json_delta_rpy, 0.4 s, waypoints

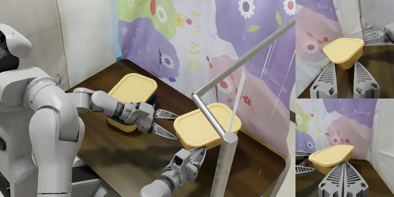R 470 -335 162, 97 12 -21, 12 -99 -1, 0. L 490 -189 147, 61 -70 -38, -79 -51 -33, 77. Camera -289 -806 1255, 51 51 -69, 71 -70 0

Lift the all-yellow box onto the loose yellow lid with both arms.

{"right": {"position": {"x": -7.4, "y": 92.7, "z": 49.7}, "rotation": {"roll": -0.1, "pitch": 0.4, "yaw": 10.6}}, "left": {"position": {"x": -35.3, "y": 70.2, "z": 55.1}, "rotation": {"roll": -0.8, "pitch": 0.6, "yaw": 8.1}, "grip": 0.63}}
